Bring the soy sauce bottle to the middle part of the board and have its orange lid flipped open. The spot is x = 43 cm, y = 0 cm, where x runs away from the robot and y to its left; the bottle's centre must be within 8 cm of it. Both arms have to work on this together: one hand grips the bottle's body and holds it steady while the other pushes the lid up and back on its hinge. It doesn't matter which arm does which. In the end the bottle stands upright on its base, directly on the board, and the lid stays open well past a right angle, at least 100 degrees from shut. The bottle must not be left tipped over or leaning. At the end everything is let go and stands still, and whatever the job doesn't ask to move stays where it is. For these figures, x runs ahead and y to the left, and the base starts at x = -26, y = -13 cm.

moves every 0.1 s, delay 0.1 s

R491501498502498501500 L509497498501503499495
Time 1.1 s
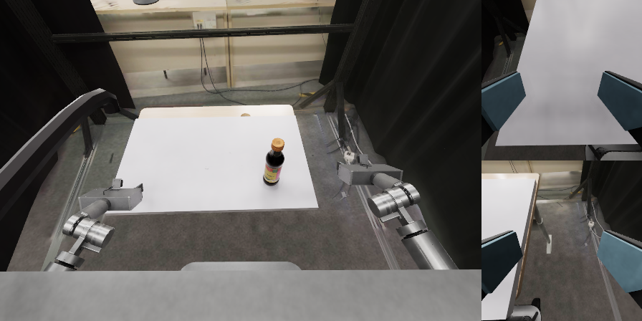C555 R600670366500567574600500500082e606632249 L398684352498568573600501501082e395635235 E500554

R486502495504496501500 L519494498502507499500
R473504491507493502500e508502480 L533489496504512498488
R463504488510491503500e509501476 L543485494505515497490
R457507485511489502500 L549484491505517497484
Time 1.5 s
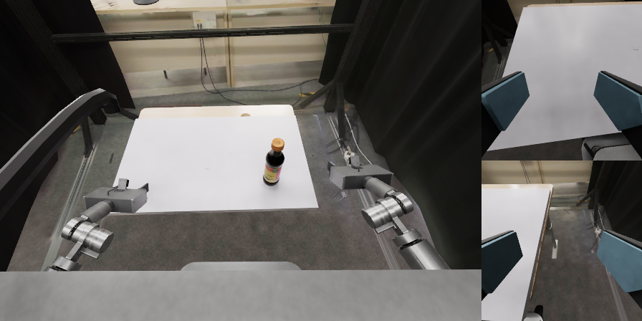C555 R588669365491559580600503509082e605633244 L409680351509564576599498490072e393635233 E500554

R452507485512488503500 L553482491506519497487
R449507484512488504500 L554481490506519497483
R450507484512489504500e481502481 L554481490506519497487
R450507484512489503500e475501485 L554481491506519497482
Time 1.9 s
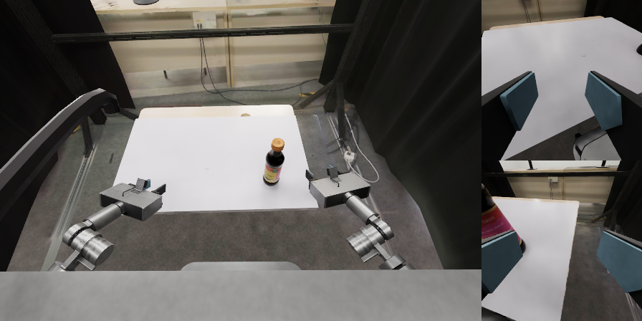C555 R566669360473541587596504528082e600634234 L431671347533556576593495463051e386634232 E500554

R450508484512487503500 L554481491506519497487
R455507486510489504500 L554481491507520496483
R461506489509491503500 L554481491507520497487
R472504492507494502500 L553482491506519498482
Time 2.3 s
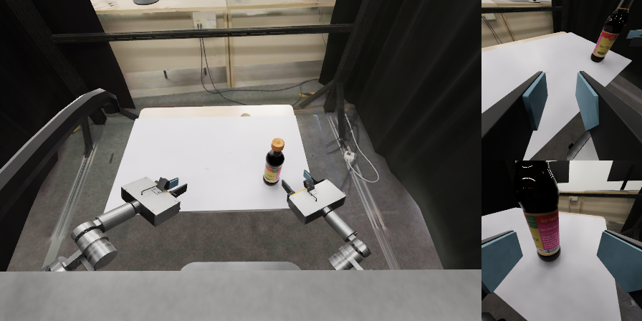C555 R545671353455524586589501546082e588634231 L455662343558546568578494438029e380632239 E500554

R482503495505496502500 L553480491506519497486
R493503497 L548482492506517497488
R502503500 L544484493506516497492
R505503500 L533489495505512498490
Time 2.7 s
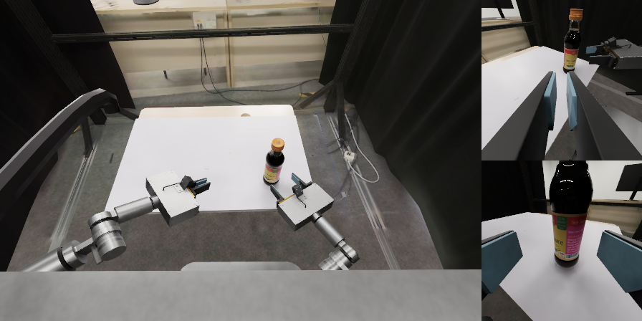C555 R536672351449517585586500551082e582634232 L477653338576536554559496419008e377629253 E500554

R505503500e494500499 L521494497503508500494
R504502500e494500499 L510498498501504501500
R504502501 L502500501
R503502500 L500502501
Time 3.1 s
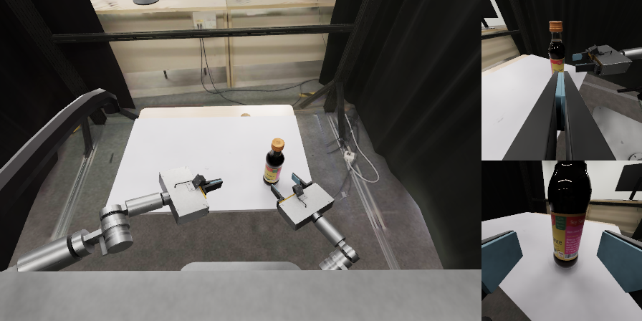C555 R537672351450517585586500551082e581634232 L485650337582533547550498414000e377627261 E500554

R502502500
hold
hold
hold
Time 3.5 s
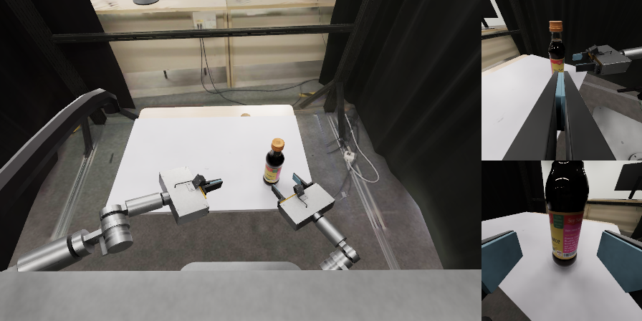C555 R538672351450517585586500550082e581634232 L485650337582533547550499413000e377627261 E500554

hold
hold
hold
R498502507
R496504515
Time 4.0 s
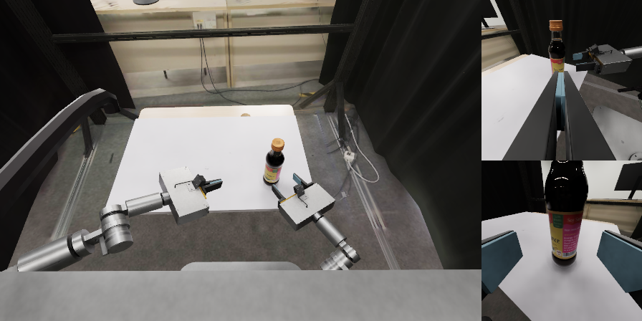C555 R538673352450518585586500550082e581634233 L485651337582533547550499413000e377627261 E500554

R493505524
R491506529
R488503529
R486501527
